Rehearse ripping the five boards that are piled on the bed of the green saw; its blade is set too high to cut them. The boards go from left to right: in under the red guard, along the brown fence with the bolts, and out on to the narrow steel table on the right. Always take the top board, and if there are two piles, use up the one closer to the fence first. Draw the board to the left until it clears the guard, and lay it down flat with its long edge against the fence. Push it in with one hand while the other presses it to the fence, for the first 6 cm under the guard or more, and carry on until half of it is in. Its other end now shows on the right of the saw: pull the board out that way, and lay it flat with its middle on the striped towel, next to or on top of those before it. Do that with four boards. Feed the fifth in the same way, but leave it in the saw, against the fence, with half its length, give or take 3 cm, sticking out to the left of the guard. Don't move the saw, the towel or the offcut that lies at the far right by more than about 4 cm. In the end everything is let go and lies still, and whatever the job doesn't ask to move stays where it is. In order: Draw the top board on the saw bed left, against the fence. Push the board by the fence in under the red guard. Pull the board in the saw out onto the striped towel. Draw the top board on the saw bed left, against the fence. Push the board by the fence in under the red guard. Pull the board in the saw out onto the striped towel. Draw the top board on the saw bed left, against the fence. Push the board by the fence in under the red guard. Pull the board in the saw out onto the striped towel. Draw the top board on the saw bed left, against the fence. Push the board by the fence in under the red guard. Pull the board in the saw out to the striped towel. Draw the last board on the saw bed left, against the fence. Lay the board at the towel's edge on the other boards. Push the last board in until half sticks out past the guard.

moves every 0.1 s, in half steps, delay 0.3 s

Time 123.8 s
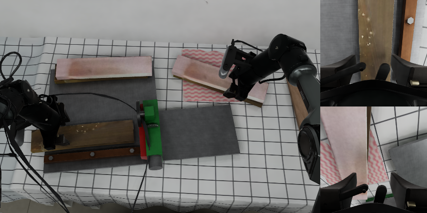C565 R541702360462592511470500404057 L429707327519598502512500401061

R437456465509494507488 L429500488499500510484
R435454463508494505488 L429502486499502510485
R437456465508496505495 L431502486497502508493
R437456463508496505489 L429504488497502508485
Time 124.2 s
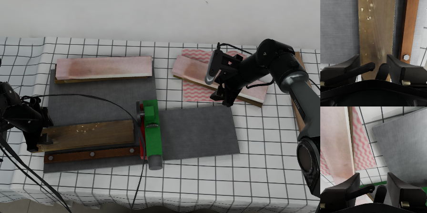C565 R529695353458590513475503403039 L417707326515599503512501401038

R437456463509494507489 L429504490499500508485
R439458465507494507494 L431502492499500508493
R437456463509494507488 L453500496499500506500
R435456461508494505489 L472498500
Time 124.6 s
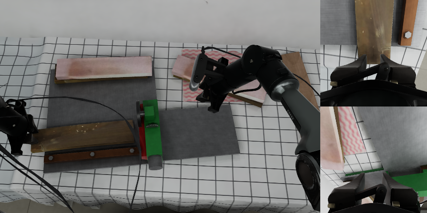C565 R518689347456589514479505402024 L406708324511599502513500401017

R439456463508496505495 L486496503
R435460467508494505492 L488496503
R433464471510494505493 L490496503
R436466475510494503500 L490496501
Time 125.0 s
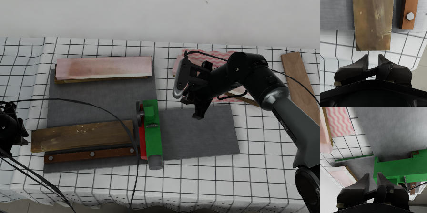C565 R506684340452586515483508402013 L402708323509600501513500401016

R428464482514494503496 L492496501
R423464488516492503500 L496498500
R425468494516492503500
R422480500514492503500
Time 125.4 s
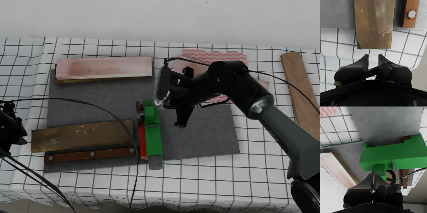C565 R495681334450586515487510401000 L401708323508600502513501401016

R420490505514492501500
R422492504514494501500
R420498507516492499500
R419502511516492499500
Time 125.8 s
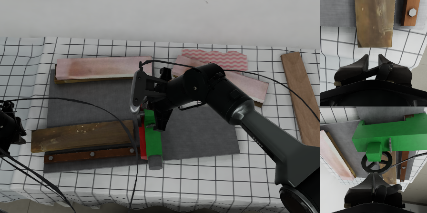C565 R482678333448584518493517402000 L401708323508600501513500401016

R423504512514492499500
R425514514514492499500
R425522516512492497500
R431524518512492497500
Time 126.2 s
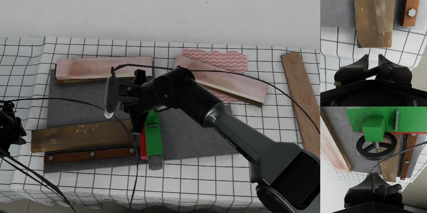C565 R468680333449583521499523403000 L401708323508600501513500401016

R433532518510492495500
R437540517507492493500
R443540517507492493500
R449548516507492493500
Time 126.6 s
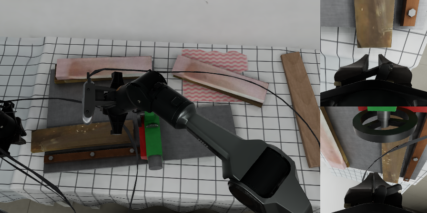C565 R456685335449583522504528404000 L401708323508600501513500401016

R453552516508494495500
R457548516508496495500
R473532512506498498500
R481524510
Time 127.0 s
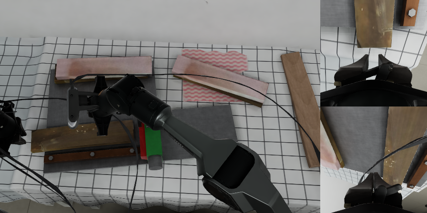C565 R446695337450584522509531405000 L401708323508600501513500401016

R485520511
R485518511506500500500
R487516509
R489512507
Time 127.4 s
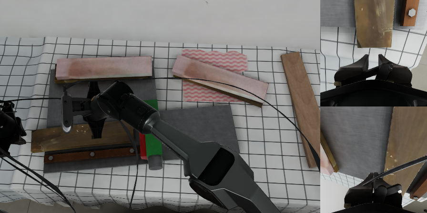C565 R442702338451584523511532406000 L401708323508600501513500401016

R491508507
R491506507
R493506509504500502500
R493506507
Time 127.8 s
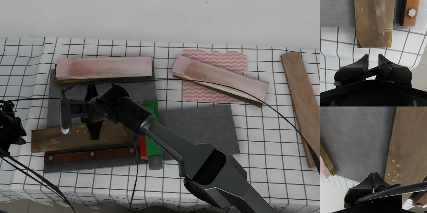C565 R440706339452584524511533406000 L401708323508600501513500401016

R495504506
R495500506
R495492506
R495486508506500501500
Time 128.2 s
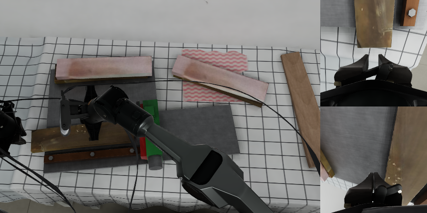C565 R439709339452585523511532406000 L401708323508600501513500401016

R497486506506500501500
R499488506
R500490504
R498490502
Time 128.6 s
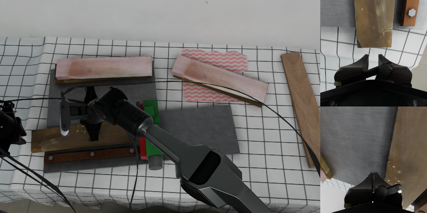C565 R439709340452584524511534407000 L401708323508600501513500401016

R498492502
R498492502
R498492502
R500494502
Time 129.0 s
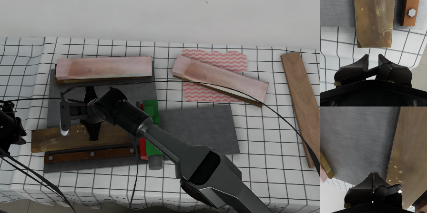C565 R439709340452584525511534407000 L401708323508600501513500401016

hold
hold
hold
R498516494 L500508498
